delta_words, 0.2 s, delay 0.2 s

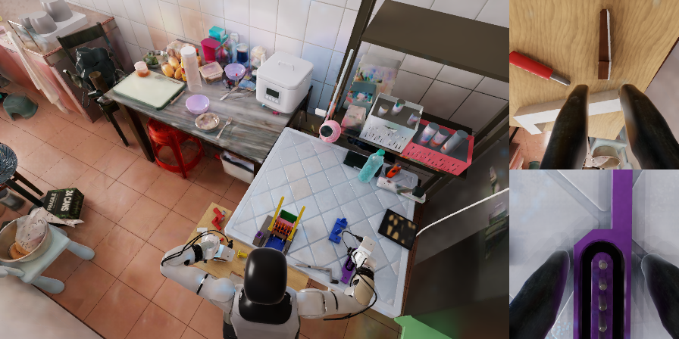R 471 1176 365, 26 88 39, 80 2 -60, 57. L -158 1143 349, -9 100 1, -25 -1 -97, 25. Camera 1199, 1 82 57, 100 -2 0

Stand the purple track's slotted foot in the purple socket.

R right 0 tipaway 0 close 57 L right 0 open 1
